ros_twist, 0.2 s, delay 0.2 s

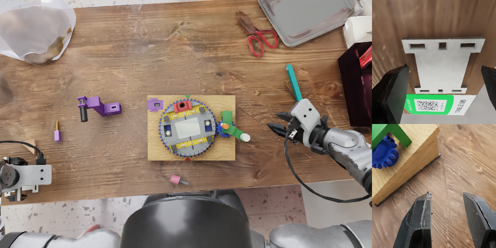R 264 -227 94, 52 58 -63, 71 -70 -8, 31. L 153 442 20, -2 20 -98, -100 -7 0, 73. Camera 106 9 737, 24 -1 -97, -5 -100 0

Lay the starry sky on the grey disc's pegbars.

right_twist: {linear: {x: 0.000, y: 0.000, z: 0.000}, angular: {x: 0.00, y: 0.00, z: 0.00}}
right_gripper: {position: 0.032}
left_twist: {linear: {x: 0.003, y: 0.001, z: -0.014}, angular: {x: 0.00, y: 0.00, z: 0.00}}
left_gripper: {position: 0.074}
